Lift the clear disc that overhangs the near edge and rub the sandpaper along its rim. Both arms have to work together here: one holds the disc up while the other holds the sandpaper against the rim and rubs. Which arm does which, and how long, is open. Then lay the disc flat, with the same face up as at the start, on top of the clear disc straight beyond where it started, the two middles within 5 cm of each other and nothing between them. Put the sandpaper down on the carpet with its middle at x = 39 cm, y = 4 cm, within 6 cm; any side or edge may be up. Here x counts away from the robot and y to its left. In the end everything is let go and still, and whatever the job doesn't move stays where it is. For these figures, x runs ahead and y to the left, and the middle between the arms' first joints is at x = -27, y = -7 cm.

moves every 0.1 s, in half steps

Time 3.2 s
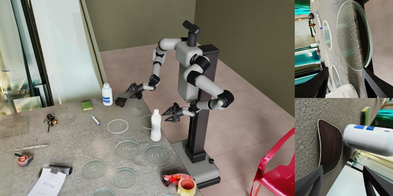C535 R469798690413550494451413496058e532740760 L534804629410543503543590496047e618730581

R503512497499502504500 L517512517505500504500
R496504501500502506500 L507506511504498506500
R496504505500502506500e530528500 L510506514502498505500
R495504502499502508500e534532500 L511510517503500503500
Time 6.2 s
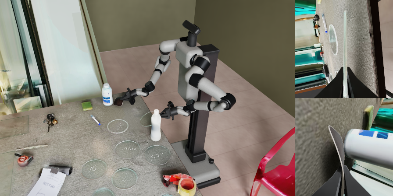C535 R455808690411545494455411497003e540753754 L525802633408539504539592499005e623739587

R502484501502490494500e501482522 L491462495e478476477
R508480501504480489500 L476436489498498506496
R508484503506482489498 L473440486497496508496
R503484503505484491498 L456460486497494509496
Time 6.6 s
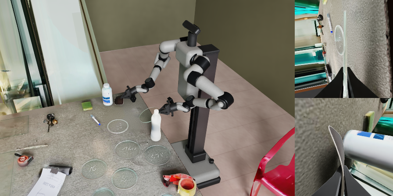C535 R456805690414550486451413490003e539748759 L522794633407537503538593500005e618736584

R508484495502482490498 L435472479495490513496
R509482499504480489498 L423474483498488516496
R504486501505486493498 L443480486498492512496e475528510
R502482501505486493498 L445480488498494512496e471526509
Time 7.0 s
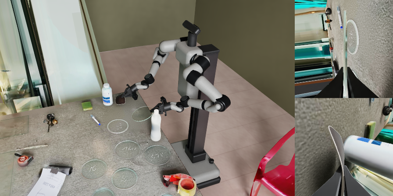C535 R458803690420556478447417482003e536739764 L510790631405530498530595501005e616743587

R505482498504482489498 L433480484499490515496
R506476500506480489498e469428521 L422478480500488517496
R499480504504488495498e473444511 L447482489500492511496
R506474496505480493498 L476490496
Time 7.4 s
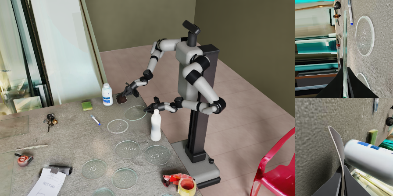C535 R460800689427562470444421473003e532729768 L500788628403522492522597502005e612749591

R514470490505470487498 L494498498
R520472492508466484498 L497498497
R520472492510470484498 L497498497
R525476484509472486498
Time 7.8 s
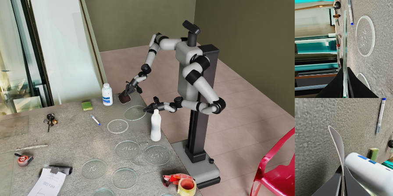C535 R466796686444571458444430457003e529716770 L499787628403522492522598502005e611749591

R525476477507472488498e486444497
R529480472507474488498e486454493
R525480471507476488498
R530480464506474489498
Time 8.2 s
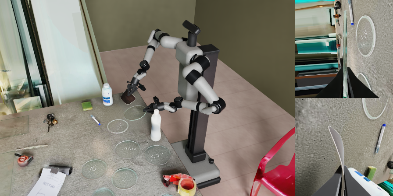C535 R473793680460578451447437443003e527709770 L499787628403522492522598502005e611749591

R543486458507472486498
R547486451507470486498
R548480445505468487498
R546482449505468487498e479494482
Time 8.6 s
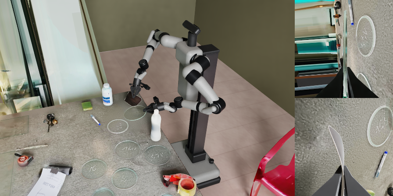C535 R483791671480583449454446430003e525709768 L499787628403522492522598502005e611749591

R546482449507470488498e477494477
R539480450507470488498
R535478451505472487498
R524488470503484491498
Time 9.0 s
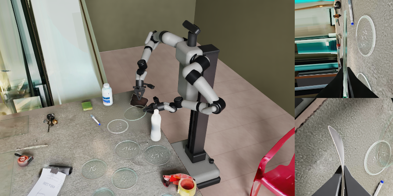C535 R493789662500587450465453419003e521711764 L499787628403522492522598502005e611749591

R510486472501488496498
R510486472504488495498
R511484470502488494498e478496477
R504486478501492498498e483488483
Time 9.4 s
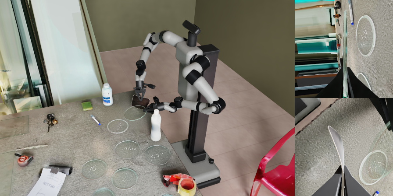C535 R496787658506587452470456416003e518713761 L499787628403522492522598502005e611749591

R497488484
R496488482
R497490486
R495492490
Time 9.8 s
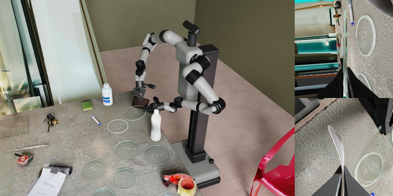C535 R496786654507587452471455415003e517713759 L499787628403522492522598502005e611749591

R493492491
R493492489e489490490
R493492489e490488488
R495490492
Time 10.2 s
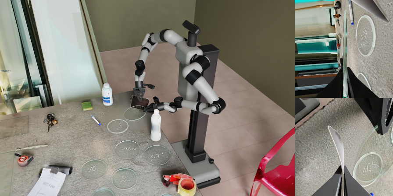C535 R495785653507588453471456415003e515712757 L499787628403522492522598502005e611749591

R496492494
hold
hold
hold
hold
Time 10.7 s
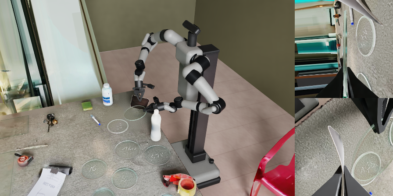C535 R494784652507588452471456415003e515712757 L499787628403522492522598502005e611749591

hold
hold
R496498492
R492498482
R489494477
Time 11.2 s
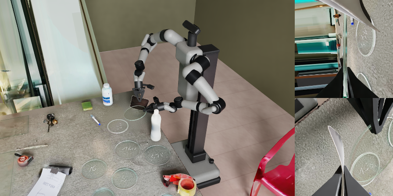C535 R494784650507587452470456415003e514713756 L499787628403522492522598502005e611749591

R487494478
R479494488497488501498
R472494496496476501498
R465498502493468502498
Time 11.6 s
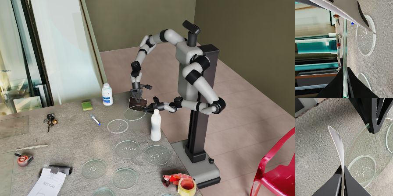C535 R491785649514586452480455413003e512715752 L499787628403522492522598502005e611749591

R466498500491464501498
R465498498491464501498
R465498496491462501498
R467500492491460501498
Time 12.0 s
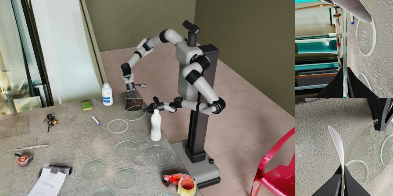C535 R485786650528583452504449414003e508719745 L499787628403522491522598502005e611749591

R464500489490462503498
R471498487490468503498
R477498487493472502498
R495494492497496501498
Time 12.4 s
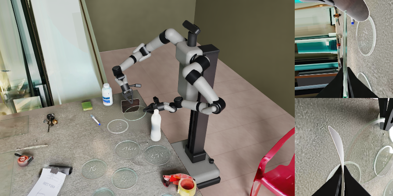C535 R479787649537581455520446419003e504723735 L499787628403522491522598502005e611749591

R508490495503518503498
R525488503504530501498
R532490505506536500498
R540490502505536498498
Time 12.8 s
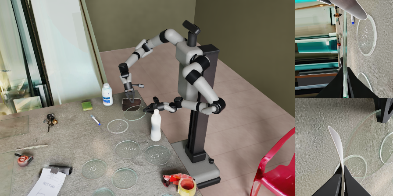C535 R482785649524585453502451413003e507719745 L499787628403522491522598502005e611749591

R539490499505536498498
R536490496504538499498
R538490495504538499498
R535490491503530499498
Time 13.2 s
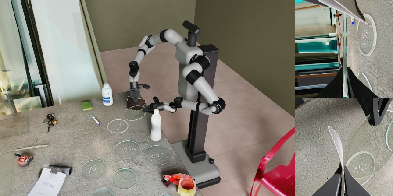C535 R489784649511588453478456413003e511715752 L499787628403522491522598502005e611749591

R527492491500524500498
R506496496497502501498
R492498499494480500498
R473502503492470499498
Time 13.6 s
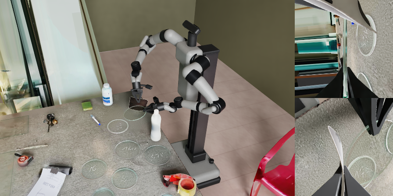C535 R491784649514587453481455413003e511715752 L499787628403522492522598502005e611749591

R463502503489466500498
R469502497489462500498
R468500495489462500498
R467500492489462500498
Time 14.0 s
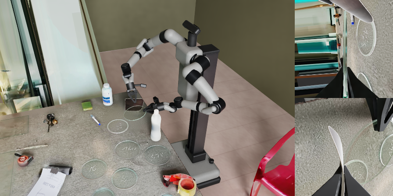C535 R484786649528583452503449414003e508720745 L499787628403522492522598502005e611749591

R465500492490462503498
R471500487492466504498
R477498487493472502498
R495494492499496502498
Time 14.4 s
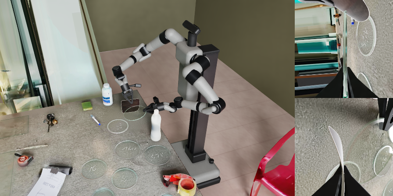C535 R479787648537581455520445419003e504723735 L499787628403522491522598502005e611749591

R508490496503518503498
R525488503504530501498
R533490503504536499498
R540490502505536498498
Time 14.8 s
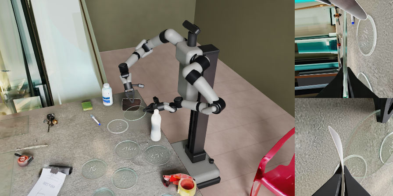C535 R482785649524585453503451413003e507719745 L499787628403522491522598502005e611749591

R539490499503534497498e522468546
R524492498501522498498
R518492498502516501498
R508490496503520503498
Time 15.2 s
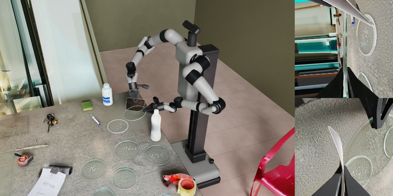C535 R487785649516586452486454412003e510716750 L499787628403522491522598502005e611749591

R514490497501518503498
R514492497502516501498
R508492495500508500498
R510494495500506500498
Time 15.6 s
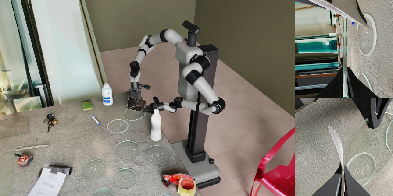C535 R489784648511587452477456413003e511714752 L499787628403522491522598502005e611749591

R510494495500510500498
R515492495502512501498
R513494494502510501498
R510494495
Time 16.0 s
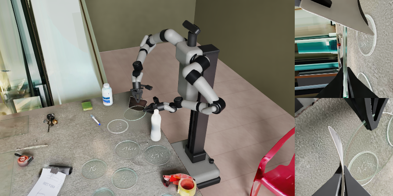C535 R491784648508588453470457415003e512714753 L499787628403522491522598502005e611749591

R504494495
R503494497
R503494497
R503494497
R501494496
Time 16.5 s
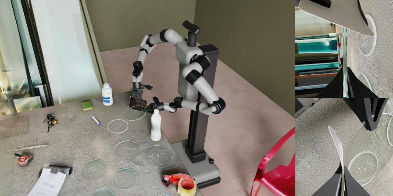C535 R491784648508588453470457415003e512714753 L499787628403522491522598502005e611749591

R501496496
R501496496
R501498496
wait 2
R506500513497500501498
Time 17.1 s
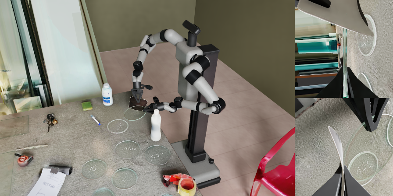C535 R492783648508588453471457415003e512713754 L499787628403522491522598502005e611750591

R509500529
R474498525494510506498 L470508495500498494496
R439502521493520512498 L442516490502496488496
R442504513494518511498 L440506489502496494496
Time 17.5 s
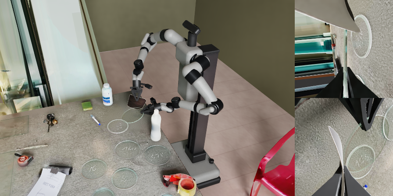C535 R488782650501586449469451419003e514711756 L493790627404528491528596503005e607752592

R438498505492516510498 L440502489502496494496
R431500503491518512498 L433512486500494489496
R426498499491520514498 L423512485500492489496
R452498498495514509498 L447498489501494496496
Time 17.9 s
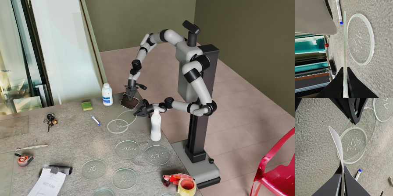C535 R476781649488582444464444425003e514713756 L482795626408536488536593505005e599757595

R454502503495514509498 L445494488501496496496e454508505
R440502502492516510498 L433506484501494492496e442508509
R427502503491520512498 L419506481502492490496
R452502504495514509498 L446494491501494496496
